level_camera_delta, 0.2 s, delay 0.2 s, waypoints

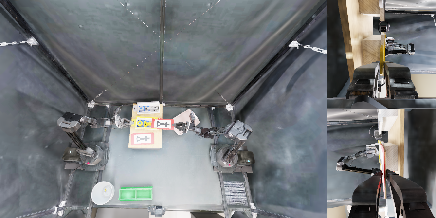R 95 992 365, -96 3 28, 2 100 -3, 3. L -193 993 374, 100 2 -2, 2 -100 2, 5. Camera 1135, 2 90 44, 100 -3 0

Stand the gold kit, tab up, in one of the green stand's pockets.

R482500502501500499497 L500501500501500499495
